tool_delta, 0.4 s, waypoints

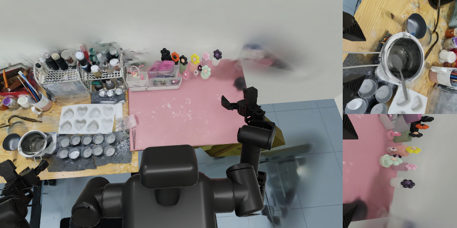R 302 1022 532, -27 56 79, 94 -2 33, 108. L -611 1042 168, -28 82 51, 88 0 48, 62. Camera 1160, 0 93 38, 100 0 0

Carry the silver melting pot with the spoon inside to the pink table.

L498503550502499498487
